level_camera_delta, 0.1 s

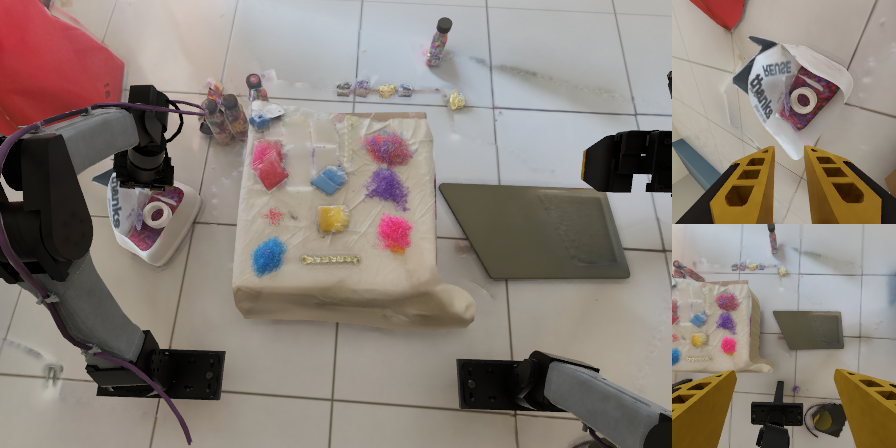R 359 422 212, -2 89 45, 100 3 -1, 93. L -402 732 326, -47 88 -2, 88 47 9, 24. Camera 962, 0 95 31, 100 0 0

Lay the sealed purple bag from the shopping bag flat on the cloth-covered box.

R500500500 L493514497501495505499
